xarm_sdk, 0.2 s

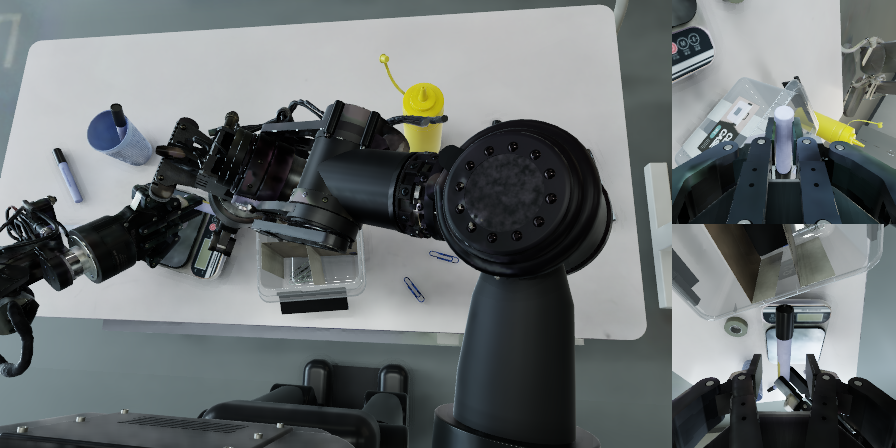R 337 69 221, 11 46 -88, -97 24 1, 43. L 348 140 195, 60 -48 -64, 60 -26 76, 15. Camera 161 -193 851, 24 17 -95, 7 -98 -16
right.set_servo_cartesian([337.0, 69.0, 220.5, 179.5, 28.0, -104.0])
right.set_gripper_position(416)
left.set_servo_cartesian([347.9, 140.3, 195.2, 130.3, 7.8, 57.8])
left.set_gripper_position(147)

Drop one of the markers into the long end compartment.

right.set_servo_cartesian([337.0, 69.7, 217.9, 179.5, 28.0, -104.0])
right.set_gripper_position(404)
left.set_servo_cartesian([348.0, 139.5, 195.9, 130.2, 7.9, 57.7])
left.set_gripper_position(0)
